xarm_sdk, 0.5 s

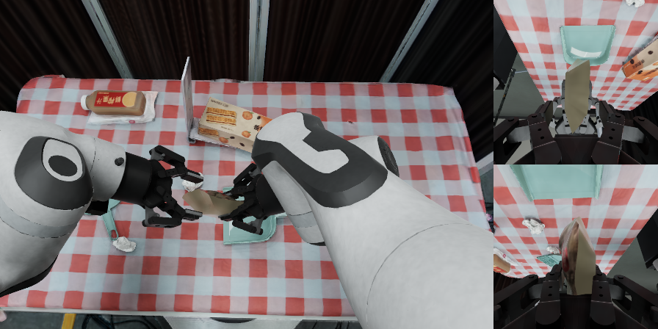R 388 -16 168, -3 71 -71, -100 -3 0, 28. L 384 42 234, 3 -71 -70, 100 6 -1, 58. Camera 176 -57 872, 40 1 -92, 4 -100 1
right.set_servo_cartesian([388.0, -16.3, 167.9, 179.8, 45.1, -88.3])
right.set_gripper_position(279)
left.set_servo_cartesian([384.2, 41.6, 234.4, -178.8, 45.6, 94.2])
left.set_gripper_position(581)

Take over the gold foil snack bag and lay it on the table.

right.set_servo_cartesian([389.4, -16.0, 167.7, 179.9, 45.0, -88.1])
right.set_gripper_position(277)
left.set_servo_cartesian([387.0, 23.8, 204.5, -179.9, 45.0, 92.4])
left.set_gripper_position(580)
